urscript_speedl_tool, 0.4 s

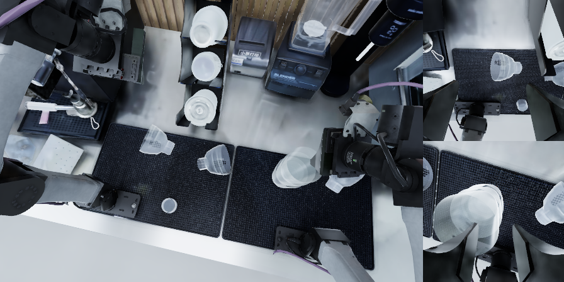R 270 530 130, -16 86 48, 99 14 8, 44. L -204 440 309, 10 89 44, 98 -1 -21, 87. Camera 740, 0 95 32, 100 0 0

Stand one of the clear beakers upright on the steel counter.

speedl(in_tool([-0.040, -0.006, 0.037, 0.02, -0.07, 0.00]), a=5) # right
rq_move(129) # right
speedl(in_tool([0.000, 0.000, 0.000, 0.00, 0.00, 0.00]), a=5) # left
rq_move(0) # left
